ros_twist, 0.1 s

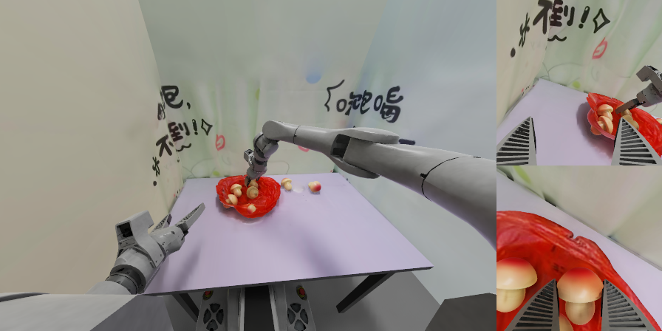R 528 12 49, 40 14 -91, 56 -82 12, 65. L 214 248 178, 94 -3 -35, 9 -94 32, 119. Base. Camera -116 28 583, 84 0 -55, 0 -100 -1

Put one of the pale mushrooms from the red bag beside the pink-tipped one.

right_twist: {linear: {x: 0.002, y: 0.001, z: 0.163}, angular: {x: 0.00, y: 0.00, z: 0.00}}
right_gripper: {position: 0.024}
left_twist: {linear: {x: 0.000, y: 0.000, z: 0.000}, angular: {x: 0.00, y: 0.00, z: 0.00}}
left_gripper: {position: 0.119}
cmd_vel: {linear: {x: 0.000, y: 0.000}, angular: {z: 0.00}}
